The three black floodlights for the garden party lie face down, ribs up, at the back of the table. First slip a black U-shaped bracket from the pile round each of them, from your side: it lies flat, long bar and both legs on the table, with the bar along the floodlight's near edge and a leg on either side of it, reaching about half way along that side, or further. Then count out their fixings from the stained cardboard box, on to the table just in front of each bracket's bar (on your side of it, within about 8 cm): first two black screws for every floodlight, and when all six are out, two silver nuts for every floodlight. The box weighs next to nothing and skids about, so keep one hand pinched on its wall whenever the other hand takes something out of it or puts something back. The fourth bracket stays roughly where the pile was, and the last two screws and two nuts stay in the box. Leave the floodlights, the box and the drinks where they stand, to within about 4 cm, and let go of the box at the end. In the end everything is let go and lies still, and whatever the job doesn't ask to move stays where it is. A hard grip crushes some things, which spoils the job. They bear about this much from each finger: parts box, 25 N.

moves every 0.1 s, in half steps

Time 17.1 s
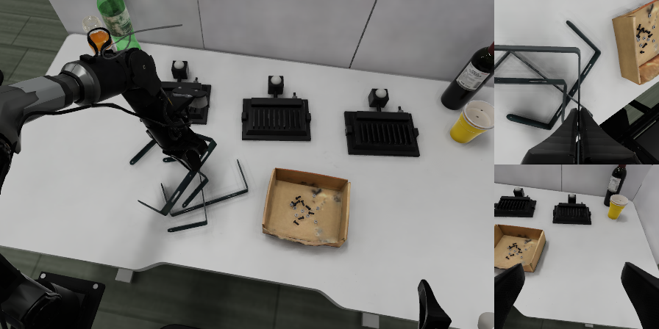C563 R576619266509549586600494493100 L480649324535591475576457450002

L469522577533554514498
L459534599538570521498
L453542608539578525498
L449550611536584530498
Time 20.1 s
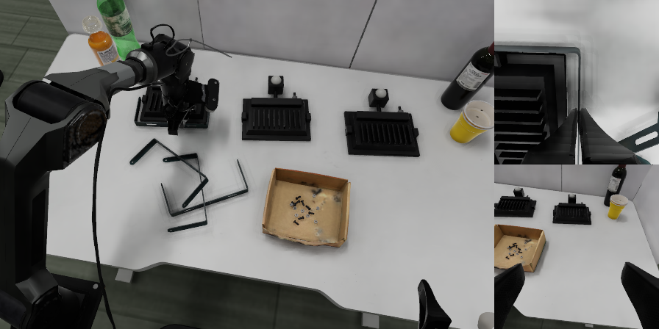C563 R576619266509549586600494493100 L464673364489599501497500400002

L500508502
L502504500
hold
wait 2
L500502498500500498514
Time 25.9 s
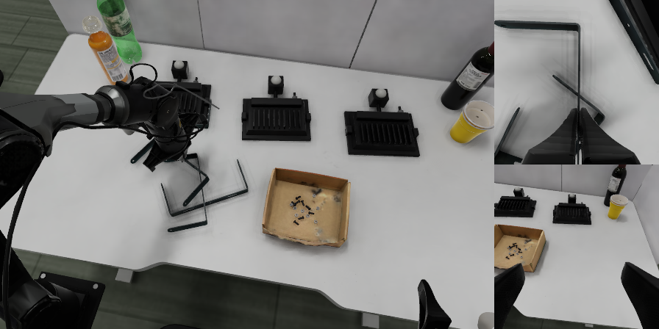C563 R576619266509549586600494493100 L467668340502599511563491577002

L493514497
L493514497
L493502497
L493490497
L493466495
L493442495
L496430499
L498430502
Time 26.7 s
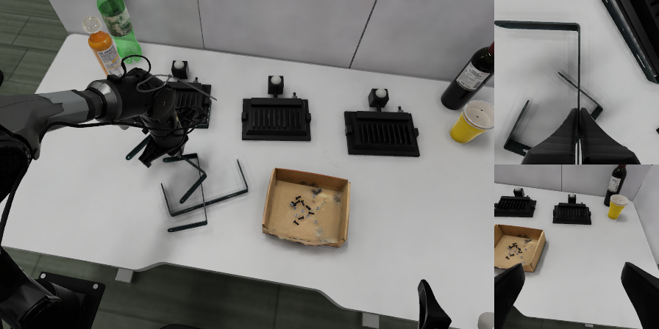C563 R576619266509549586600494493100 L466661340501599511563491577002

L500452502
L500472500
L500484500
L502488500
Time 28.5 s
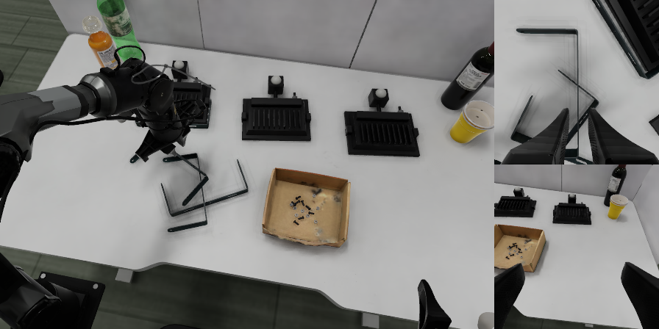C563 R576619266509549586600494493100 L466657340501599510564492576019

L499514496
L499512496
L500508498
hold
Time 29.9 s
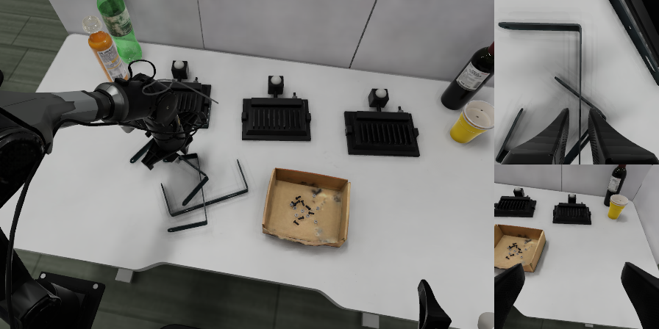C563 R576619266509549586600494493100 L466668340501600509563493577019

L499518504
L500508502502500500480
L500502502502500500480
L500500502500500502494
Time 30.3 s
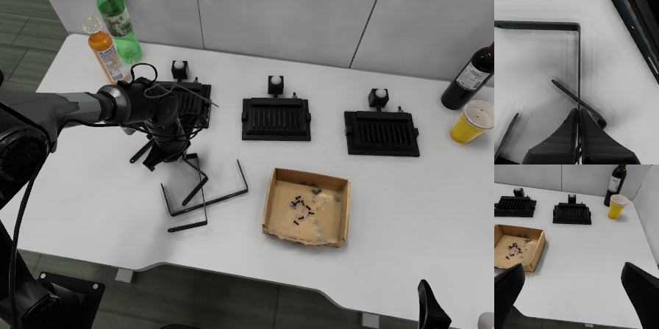C563 R576619266509549586600494493100 L466670341501600509563492577002

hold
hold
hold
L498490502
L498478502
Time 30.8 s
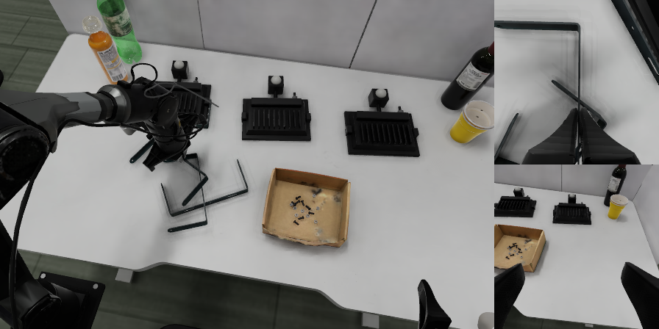C563 R576619266509549586600494493100 L466669341501600509563492577002

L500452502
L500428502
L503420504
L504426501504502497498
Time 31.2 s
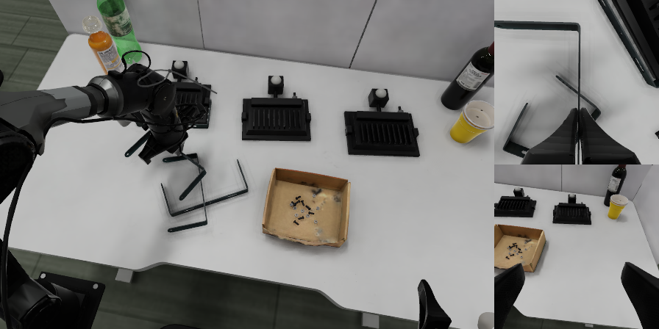C563 R576619266509549586600494493100 L466662341500600509563493577002

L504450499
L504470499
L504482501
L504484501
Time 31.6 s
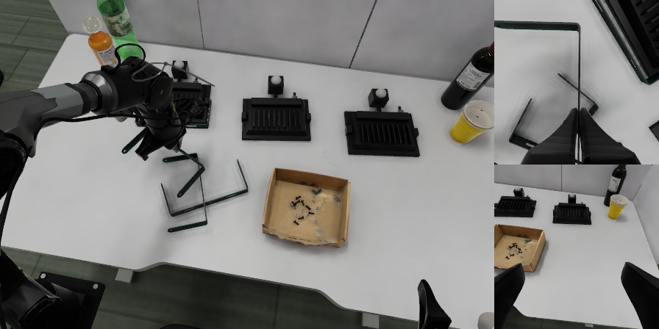C563 R576619266509549586600494493100 L466658341500600509563493578002

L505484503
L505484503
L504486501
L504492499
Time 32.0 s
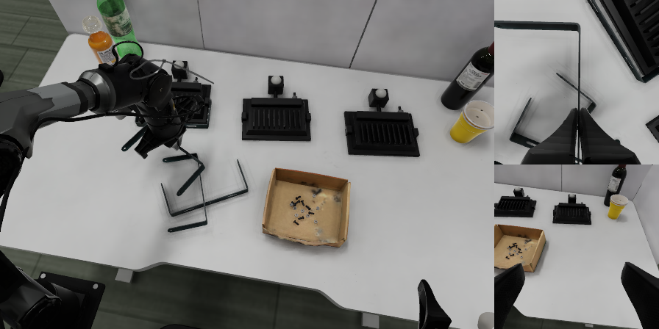C563 R576619266509549586600494493100 L466657341501599510563492577002

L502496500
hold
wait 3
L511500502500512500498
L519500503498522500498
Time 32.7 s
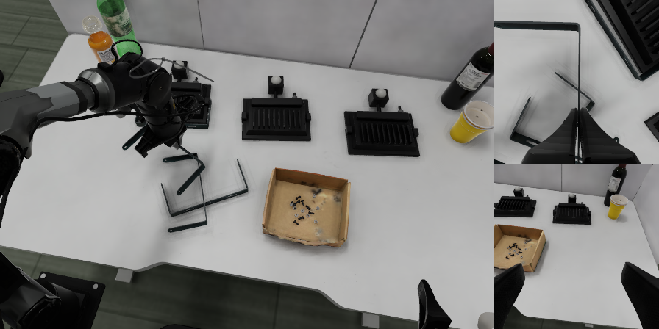C563 R576619266509549586600494493100 L467656342502599511566491575002

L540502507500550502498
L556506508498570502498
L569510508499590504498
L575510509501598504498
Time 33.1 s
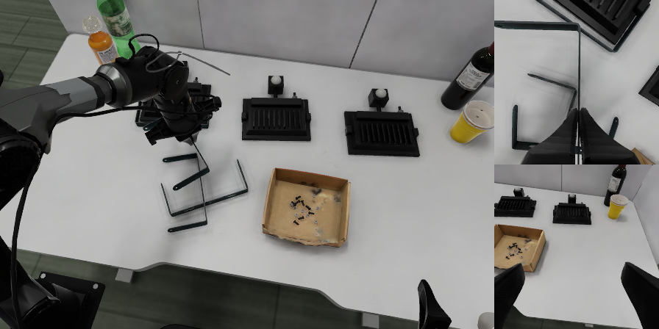C563 R576619266509549586600494493100 L476655344505599510590491544002

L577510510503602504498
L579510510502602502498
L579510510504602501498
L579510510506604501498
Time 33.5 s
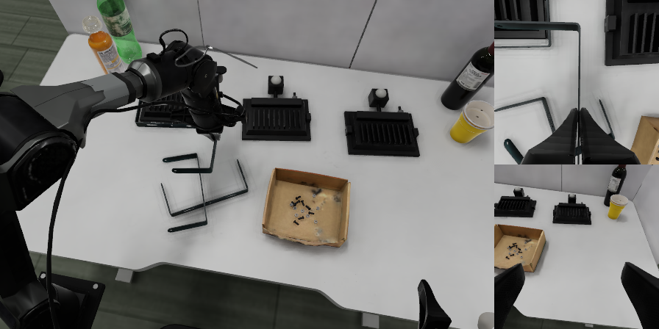C563 R576619266509549586600494493100 L490656346510599508599491487002

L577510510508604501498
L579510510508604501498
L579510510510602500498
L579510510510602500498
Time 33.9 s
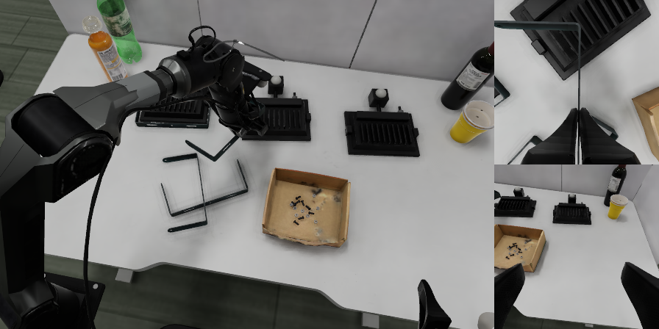C563 R576619266509549586600494493100 L501656348515599506579492439002

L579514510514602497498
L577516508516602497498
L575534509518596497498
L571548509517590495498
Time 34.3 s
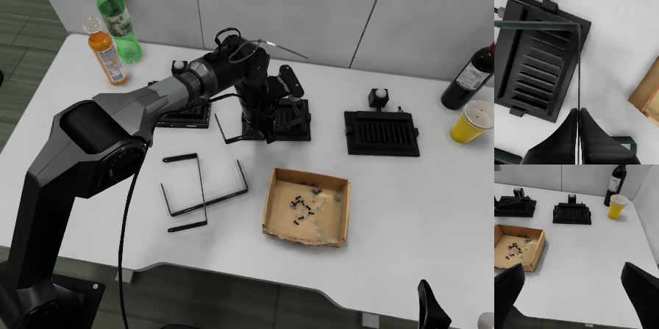C563 R576619266509549586600494493100 L515659351520598503527498404002

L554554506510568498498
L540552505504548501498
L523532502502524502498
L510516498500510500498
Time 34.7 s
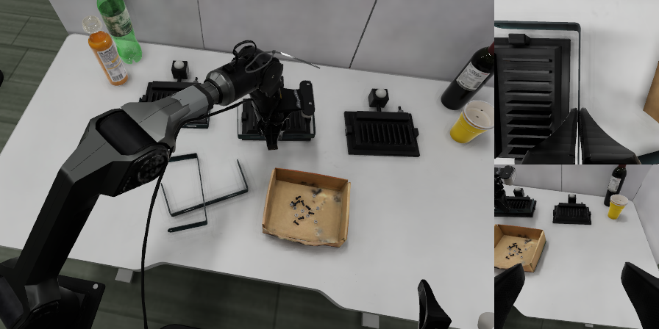C563 R576619266509549586600494493100 L521666352521598501500501400002

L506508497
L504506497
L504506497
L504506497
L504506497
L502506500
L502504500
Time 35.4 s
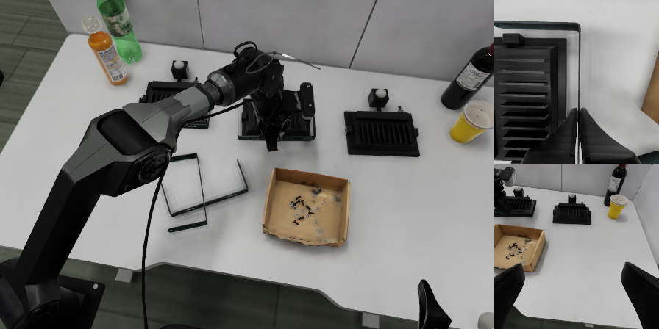C563 R576619266509549586600494493100 L521667351521598500500500400002

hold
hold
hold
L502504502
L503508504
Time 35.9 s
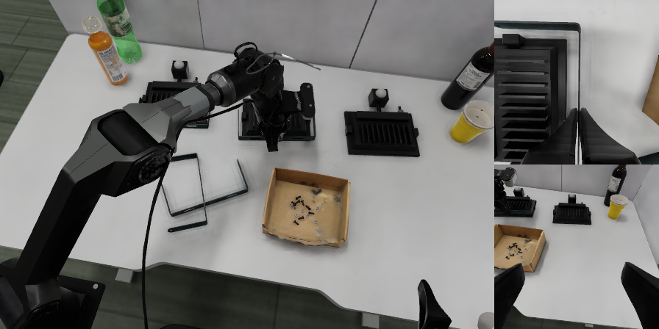C563 R576619266509549586600494493100 L522667351521598500500501400002

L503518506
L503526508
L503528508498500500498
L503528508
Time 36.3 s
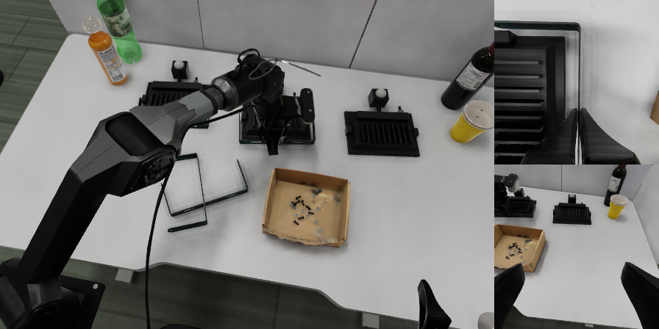C563 R576619266509549586600494493100 L522671351520598500499500400002

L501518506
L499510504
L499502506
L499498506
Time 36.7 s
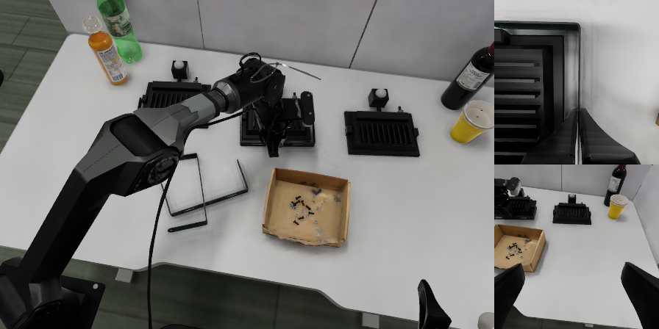C563 R576619266509549586600494493100 L522674351520598499499499400002

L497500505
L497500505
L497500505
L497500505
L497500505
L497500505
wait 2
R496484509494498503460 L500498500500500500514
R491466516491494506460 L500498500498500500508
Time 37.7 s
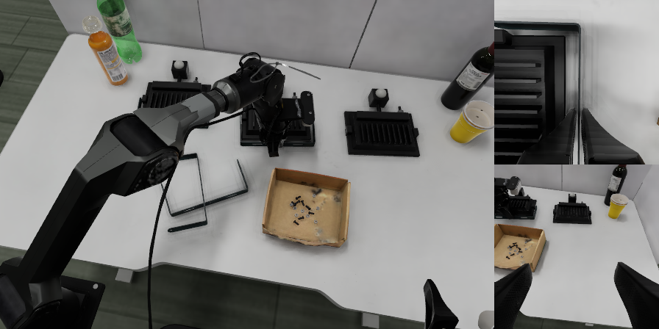C563 R576619266509550586600494493085 L523674352520598499499499400006

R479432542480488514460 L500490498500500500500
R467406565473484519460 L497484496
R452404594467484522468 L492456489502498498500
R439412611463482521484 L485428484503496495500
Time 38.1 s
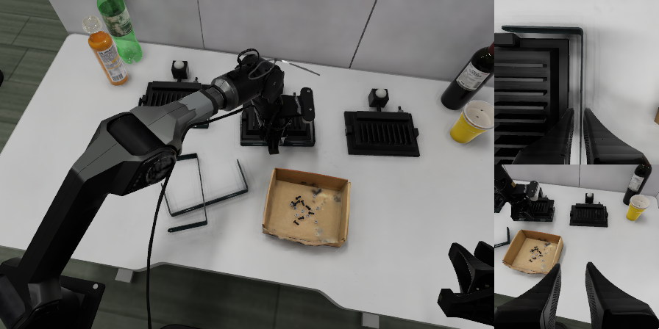C563 R570604278493564577600504505022 L522670352522598500500500400010

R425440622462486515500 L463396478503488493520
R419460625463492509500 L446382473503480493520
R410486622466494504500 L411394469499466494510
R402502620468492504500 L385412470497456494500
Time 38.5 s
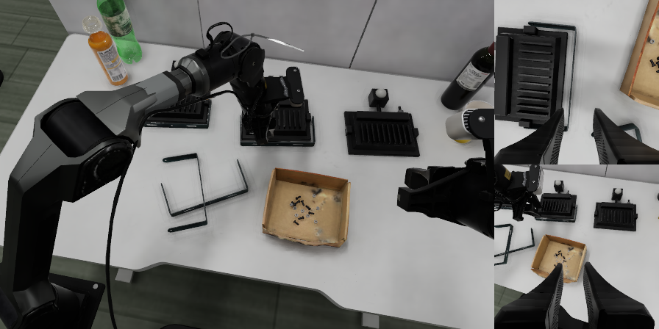C563 R555597298484577561599512511020 L512651347525597504510502401029

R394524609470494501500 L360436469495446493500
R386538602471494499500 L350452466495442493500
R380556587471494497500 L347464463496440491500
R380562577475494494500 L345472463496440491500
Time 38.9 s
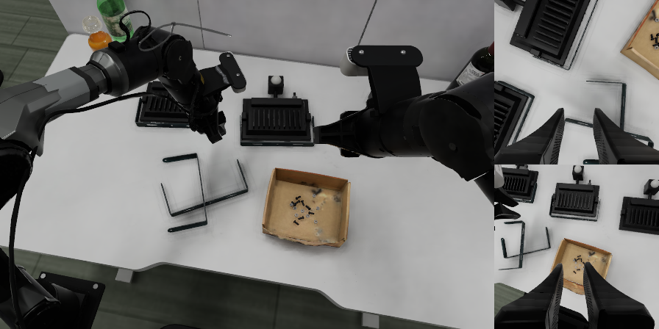C563 R538603314482586547598514513020 L490642343526596509537499407029

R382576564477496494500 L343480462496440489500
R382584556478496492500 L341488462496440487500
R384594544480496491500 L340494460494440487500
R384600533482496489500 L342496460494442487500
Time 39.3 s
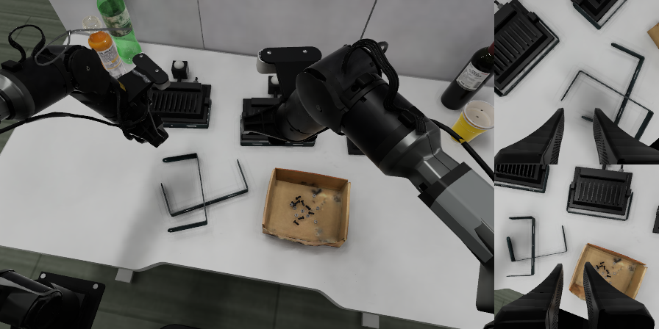C563 R514620324484593533598511516020 L459638336528594517570492429029

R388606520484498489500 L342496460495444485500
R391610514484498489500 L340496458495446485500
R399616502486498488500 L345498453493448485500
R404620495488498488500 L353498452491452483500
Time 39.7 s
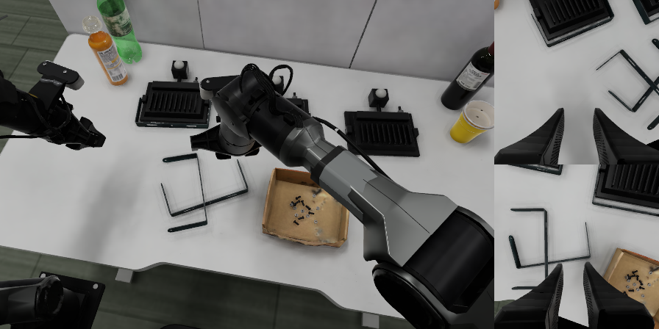C563 R496640326489597523598507518020 L431636332528592527589486457029

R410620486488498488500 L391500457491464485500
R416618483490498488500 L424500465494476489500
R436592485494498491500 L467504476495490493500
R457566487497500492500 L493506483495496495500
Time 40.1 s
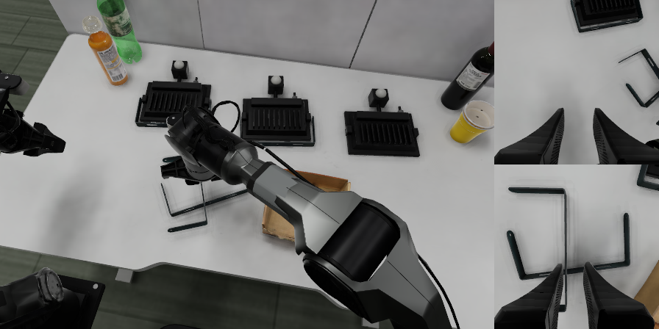C563 R483658323494598517598502519020 L417635329528591530594481471029

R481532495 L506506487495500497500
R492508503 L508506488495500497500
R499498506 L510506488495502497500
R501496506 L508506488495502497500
